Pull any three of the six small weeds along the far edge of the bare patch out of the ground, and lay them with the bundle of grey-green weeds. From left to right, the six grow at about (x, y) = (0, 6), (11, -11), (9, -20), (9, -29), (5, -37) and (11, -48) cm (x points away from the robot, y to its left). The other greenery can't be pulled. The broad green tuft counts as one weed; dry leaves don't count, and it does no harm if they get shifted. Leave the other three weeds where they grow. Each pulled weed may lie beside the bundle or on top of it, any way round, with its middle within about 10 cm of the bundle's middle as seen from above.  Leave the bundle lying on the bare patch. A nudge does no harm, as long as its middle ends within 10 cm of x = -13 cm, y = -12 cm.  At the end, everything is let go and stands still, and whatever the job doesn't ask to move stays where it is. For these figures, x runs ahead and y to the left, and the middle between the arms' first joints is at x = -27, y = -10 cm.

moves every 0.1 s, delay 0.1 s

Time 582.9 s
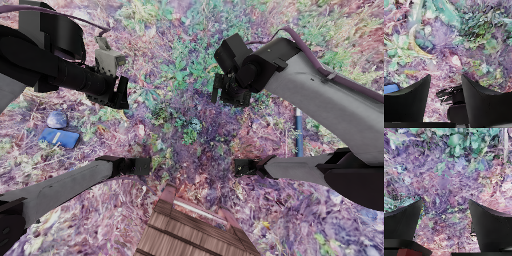C578 R548605302505595532599499486086 L439592291511595528594500465057

R538527532499485502500
R524542527498488502500
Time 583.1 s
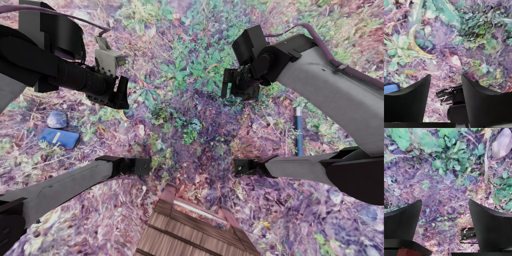C578 R556607310503594535600500491086 L439592291511595528594500465057

R510552516495491501500
R503552510495493502500
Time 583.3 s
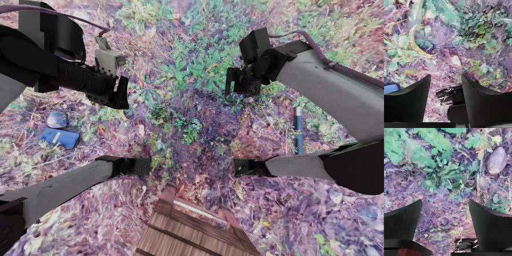C578 R558617313502594533600499496086 L439592291511595528594500465057

R501541509497496502500
R501533508498498502500
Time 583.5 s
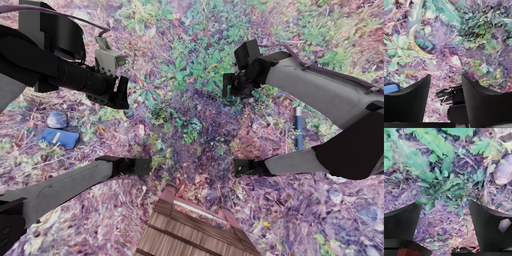C578 R558625315501595532600499498086 L439592291511595528594500465057

R500524507498499503500
R501519505498499503500
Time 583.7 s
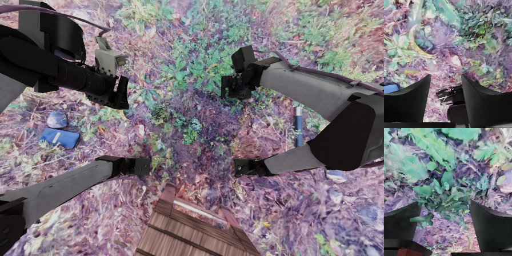C578 R558630317502595532600499499086 L439592291511595528594500465057

R501510503499500503500
R501504501499500503500
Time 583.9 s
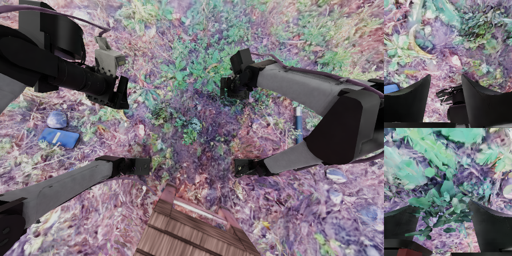C578 R559633317501595531600499499086 L439592291511595528594500465057

R500501500499500503500
R500500501499500503500
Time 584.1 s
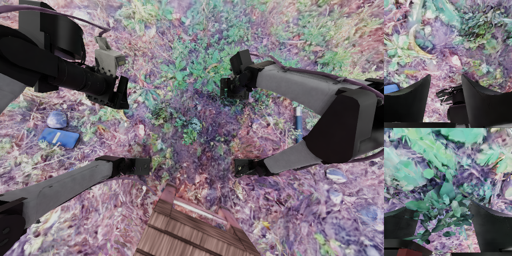C578 R559633317501595531600499499086 L439592291511595528594500465057

R500500501499500503500
R500500501499500503460
R500500501500500503460
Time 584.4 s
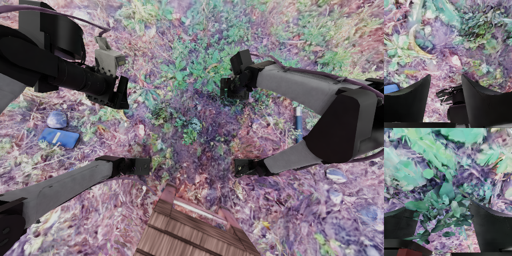C578 R558633317499595531600501499071 L439592291511595528594500465057

R501500501500500501460
R502500500500500500460
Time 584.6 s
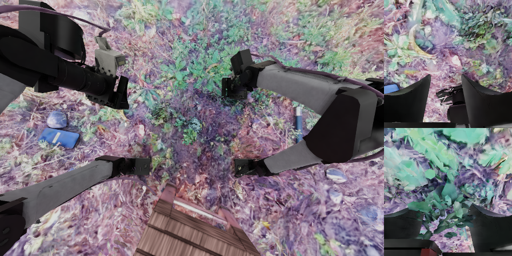C578 R558633317499595531600501499071 L439592291511595528594500465057

R502500501500500500460
R502492500
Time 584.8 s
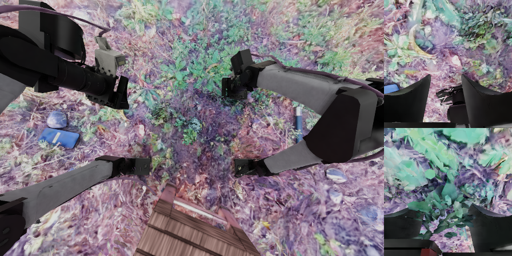C578 R558633317499595531600501499071 L439592291511595528594500465057

R502484499
R501470497
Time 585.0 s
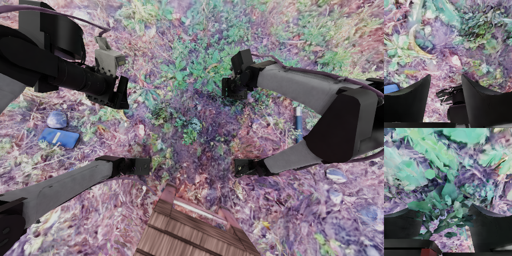C578 R558633317498595530600502499071 L439592291511595528594500465057

R501456498
R500443496
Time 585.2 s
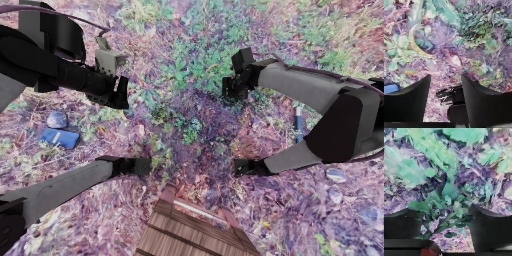C578 R560630313500597524600500499071 L439592291511595528594500465057

R495432508508500502490
R493442513510500503490
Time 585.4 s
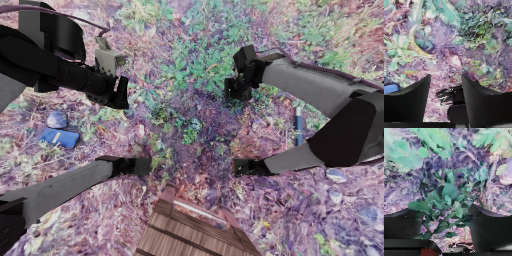C578 R560623312501598522600499499071 L439592291511595528594500465057

R493460513510500503490
R495476508507500502490
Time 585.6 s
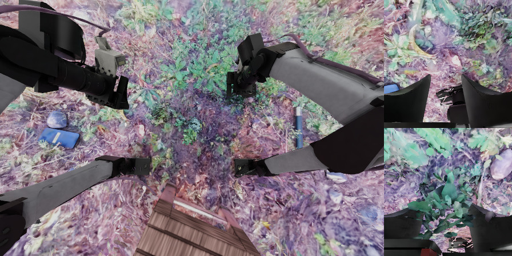C578 R559617314499596526600501499071 L439592291511595528594500465057

R496482505505500501490
R496483505505500501490
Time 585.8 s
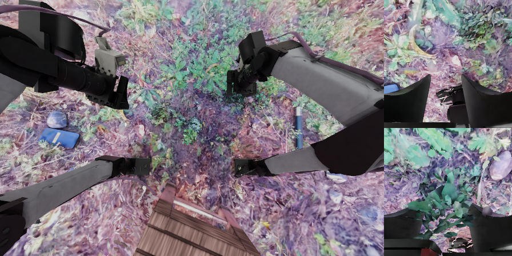C578 R560617314500596526600501499071 L439592291511595528594500465057

R496482506505500501490
R496483506505500501490
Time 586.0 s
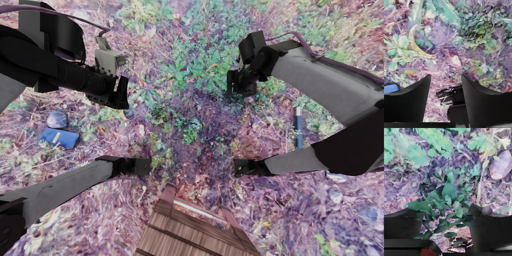C578 R559616314500596526600501499071 L439592291511595528594500465057

R497486505505500501490
R498492502
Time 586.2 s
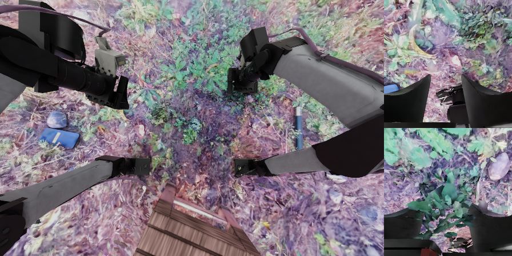C578 R559613315498595530600502499071 L439592291511595528594500465057

R499498501
hold
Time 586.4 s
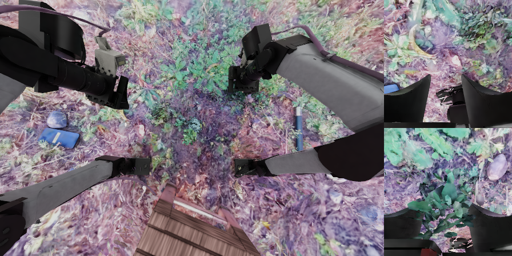C578 R559613315498595531600502499071 L439592291511595528594500465057

hold
hold
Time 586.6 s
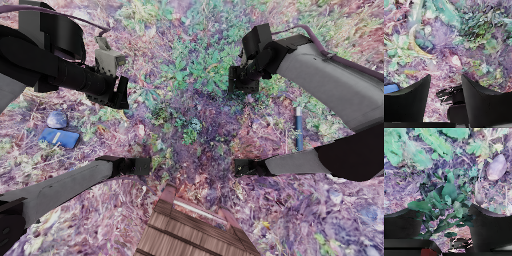C578 R559612315499595531600502499071 L439592291511595528594500465057

R499502500
R499502500
R499502500
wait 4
R487501493499504500490
R475500485499508500490
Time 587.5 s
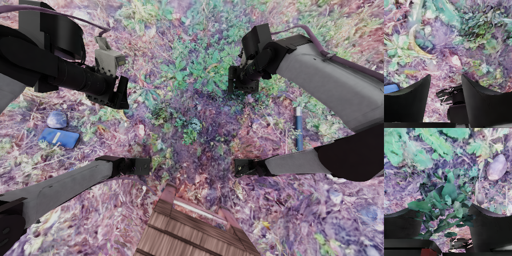C578 R558612315499595531600501499071 L439592291511595528594500465057

R460498476499512500490
R453496472500517500490
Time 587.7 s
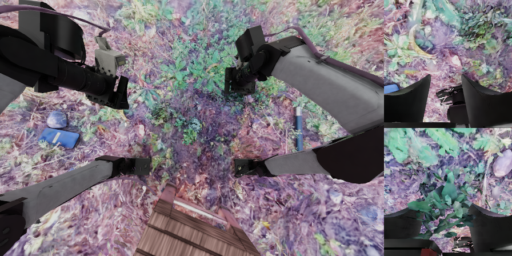C578 R551613311500595530600501496071 L439592291511595528594500465057

R446494470501522500490
R442494469502525500490
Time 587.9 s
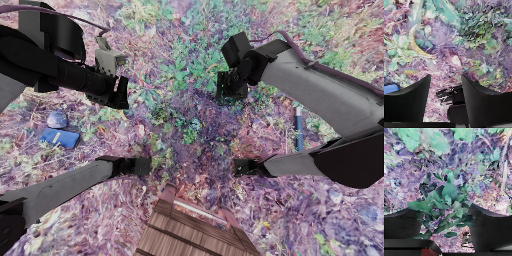C578 R542611305503596529600500490071 L439592291511595528594500465057

R441502469502527500490
R443510470502529500490
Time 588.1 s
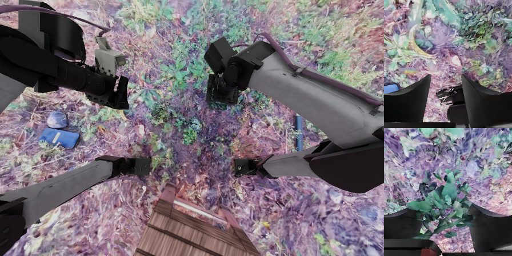C578 R531609298505595530598500481071 L439592291511595528594500465057

R460527479501527500490
R474541488502523500490
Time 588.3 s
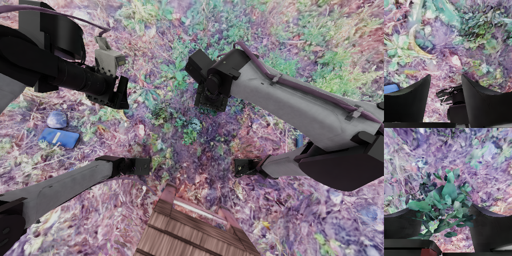C578 R521612293508595529596500471071 L439592291511595528594500465057

R491547497501517499490
R506551496499511496490
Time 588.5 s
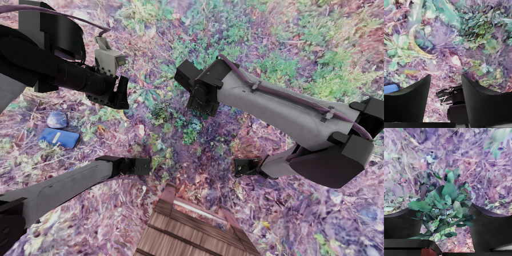C578 R516617293508595531592505462071 L439592291511595528594500465057

R512545494497506495490
R512537493497503495490
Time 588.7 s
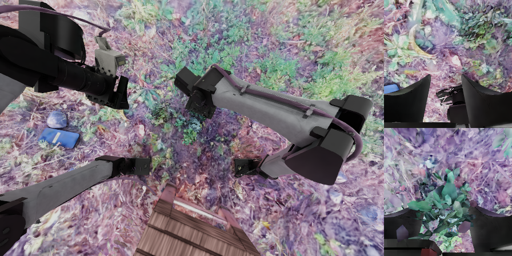C578 R516623293509595531591505458071 L439592291511595528594500465057

R512526493497502495490
R512521493497501494490
